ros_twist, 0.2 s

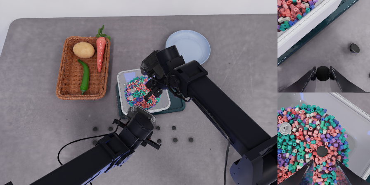R 468 -62 106, 34 31 -89, 70 -72 1, 24. L 320 -14 54, 46 -31 -83, -56 -83 0, 15. Camera 143 4 774, 40 -1 -92, -4 -100 0

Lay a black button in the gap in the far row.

right_twist: {linear: {x: 0.032, y: 0.053, z: -0.026}, angular: {x: -0.03, y: 0.00, z: -0.09}}
right_gripper: {position: 0.024}
left_twist: {linear: {x: 0.010, y: 0.012, z: -0.070}, angular: {x: 0.01, y: 0.00, z: 0.11}}
left_gripper: {position: 0.000}
